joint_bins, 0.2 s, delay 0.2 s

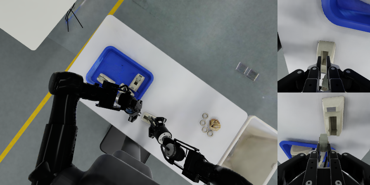R joints 79 -3 -41 96 79 -11 21, 241 9 132, 15 44 -88, -99 1 -17, 18. L joints -66 22 20 -88 115 -26 -16, 228 95 112, -12 -37 -92, 97 14 -18, 12. Camera 306 148 1003, 3 2 -100, 56 -83 0

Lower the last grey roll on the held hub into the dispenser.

124 126 131 128 120 124 127 0 127 126 128 130 128 127 126 33
